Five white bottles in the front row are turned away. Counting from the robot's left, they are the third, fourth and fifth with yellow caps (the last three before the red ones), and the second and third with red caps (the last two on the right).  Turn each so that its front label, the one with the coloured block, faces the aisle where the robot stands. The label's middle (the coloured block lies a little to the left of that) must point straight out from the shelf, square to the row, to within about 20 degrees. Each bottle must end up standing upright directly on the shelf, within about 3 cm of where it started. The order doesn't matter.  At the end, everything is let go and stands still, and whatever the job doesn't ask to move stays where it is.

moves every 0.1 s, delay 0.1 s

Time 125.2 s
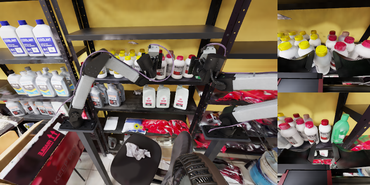C536 R584575421513497599599501487061 L521573447516481597599503485070

L503487502501528496500
L502487501501528496500
L503484499502529495500
L503484497502529495500
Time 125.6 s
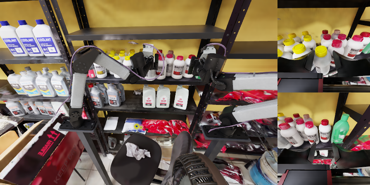C536 R584575421513497599599501487061 L522573447541482589591504459070

L503485496502529495500
L502486495502529496489
L501487495502529496489
L499488496501523496493
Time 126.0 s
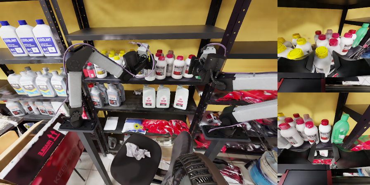C536 R584575421513497599599501487061 L521573448565481573575503434060

L499490496501518497500
L498490496501512497500
L497490497501507497500
L497490497501504497500
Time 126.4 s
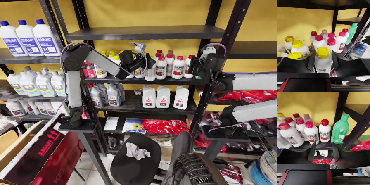C536 R584575421513497599599501487061 L522573448573481566567502426060

L496491498500502497500
L496491498500501497500
L496491498500501497500
L497491498501501497500
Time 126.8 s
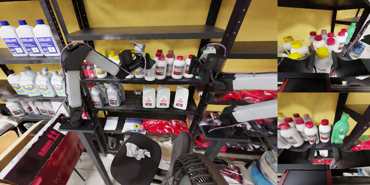C536 R584575421513497599599501487061 L522573447574481565566502425060

L497491499
L497492500
L497493501
L497493502
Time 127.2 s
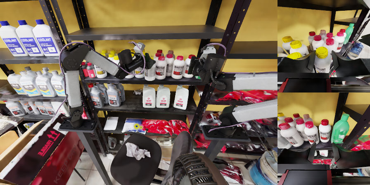C536 R584575421513497599599501487061 L521572447575481563565501424060

L497493502501498498468
L498494503501498498468
L499495501501499499481
L500495501501499499482
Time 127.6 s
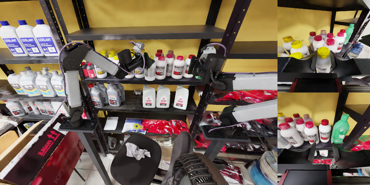C536 R584575421513497599599501487061 L521572447575481564565500424047

L500495501501499499482
L500495501
L500495501
L500495501
L499495501
L500495501
L500495501
L500495500
L500495501
L500496501
L500495501
L500496500
L500495500
L500496501
L500496501
L498478499505500494490
L496461498508500489490
L494444496511500485490
L491426493514500481490
L491427493514500481490
L489422493515500480490
L488426492514500480490
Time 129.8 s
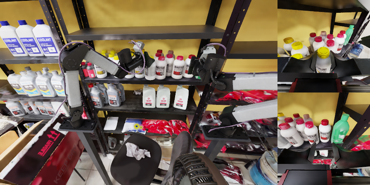C536 R584575421513497599599501487061 L521570447574479564565500424047

L488429492514500481490
L487424491515499480490
L487425491515499480490
L487426491515499480490
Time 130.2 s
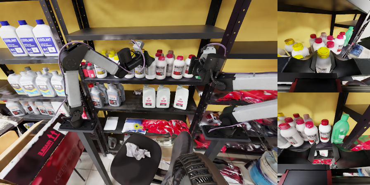C536 R584575421513497599599501487061 L521568448573477564566500425047

L487428491514500481490
L487429491514500481490
L487430493513497482490
L486430494511494482490
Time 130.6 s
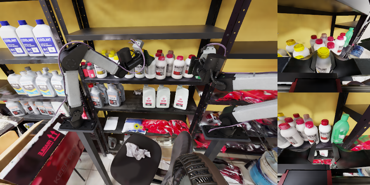C536 R584575421513497599599501487061 L520567448573476564566500425047

L484435496509488483490
L484446496506484485490
L486461497503480487490
L488474499500478489490
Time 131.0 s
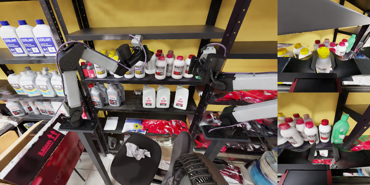C536 R584575421513497599599501487061 L518558448561470573576498435047

L489482502499476491490
L491491505498475493490
L495501506497474496490
L499513507496474498490
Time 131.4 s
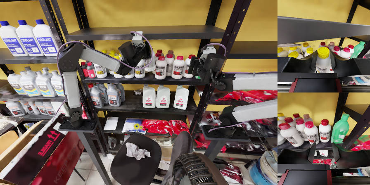C536 R584575421513497599599501487061 L516554448537471588591492459047

L501517505495475500490
L500514504496476500490
L500509503497476499490
L500506502498477499490
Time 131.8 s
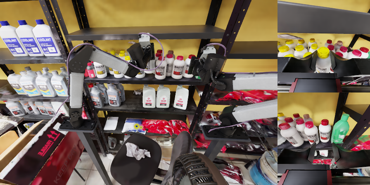C536 R584575421513497599599501487061 L516558450513476596599493485047

L502507500499480500490
L504512499499482502490
L508515498500488504490
L511516499500493505490
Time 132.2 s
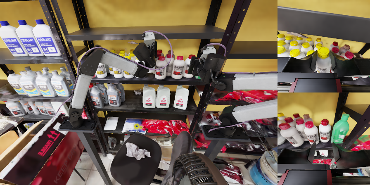C536 R584575421513497599599501487061 L515557450492478597599489506047

L512522499501498507490
L515526500501502507490
L517533501501504509490
L518539502501505511490
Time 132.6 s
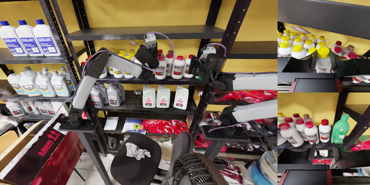C536 R584575421513497599599501487061 L514560450485481597598487513047

L519537503501505512490
L519538502501506513490
L518538502501506514490
L518537502501507514490
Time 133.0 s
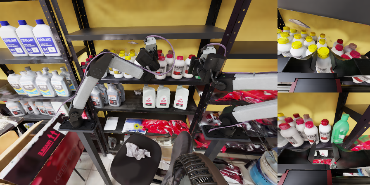C536 R584575421513497599599501487061 L514565449483482597598487514047

L518537503501507514490
L518534503502507514490
L517525503502507514490
L517516503502507514490
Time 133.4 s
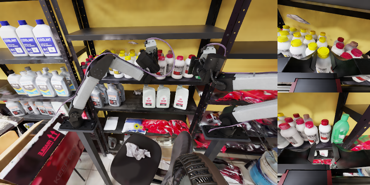C536 R584575421513497599599501487061 L514568449484483597598488514047

L516514503502507513518
L516514503502507513518
L516514503502507513514
L515517503501506514500
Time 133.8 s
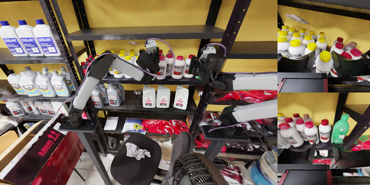C536 R584575421513497599599501487061 L515566449485481597598487512064

L514518503500505514500
L513519503499504514500
L511521503498503513500
L509522502498502512500
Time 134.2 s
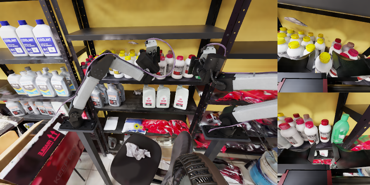C536 R584575421513497599599501487061 L517566450489478597599490509064

L507521502497501511500
L505518502498500508500
L503515502498500505500
L502512501498499503500
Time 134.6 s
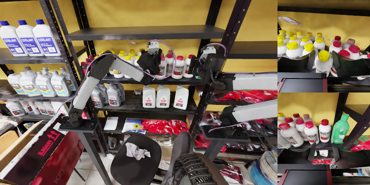C536 R584575421513497599599501487061 L518570450492479597600498507064

L501507500
L500502500
L498499500
L498497500
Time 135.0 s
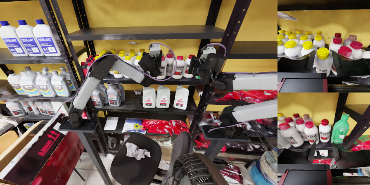C536 R584575421513497599599501487061 L519572450493479598600501508064

L498497500
L498497500
L498497500
L498497500
L498497500
L498497500
L499497499
L499498499
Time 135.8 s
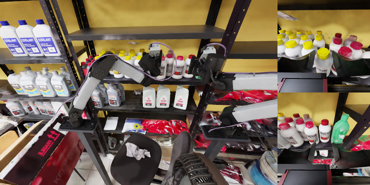C536 R584575421513497599599501487061 L518572450492480598600500508064

L499498500
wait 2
L502495499502505499506
L505492499502509499506
L505491498503516500500
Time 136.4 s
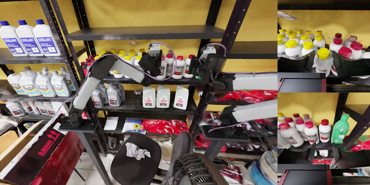C536 R584575421513497599599501487061 L519573450494480598600499506069

L506486497505521500500
L505481496506525498500
L506479498506527497500
L505485500506528498500
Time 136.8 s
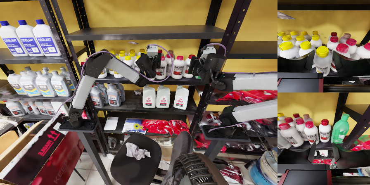C536 R584575421513497599599501487061 L519571449514476596599500486069

L506488499505528498500
L507491497505529498500
L507490495505529498500
L505490494505529497500
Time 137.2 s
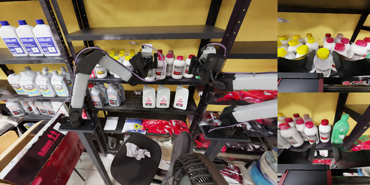C536 R584575421513497599599501487061 L520572449533473590594501466069

L504490493505528497500
L501491494504524497500
L499491494503519496500
L498488493502514496500
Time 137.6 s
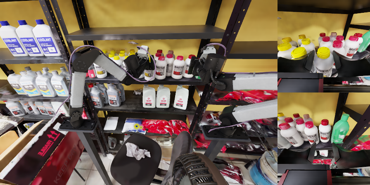C536 R584575421513497599599501487061 L520574450552472581584503446069

L498486493502509495500
L496484494502506495500
L495484495502504495500
L495484495502504495500
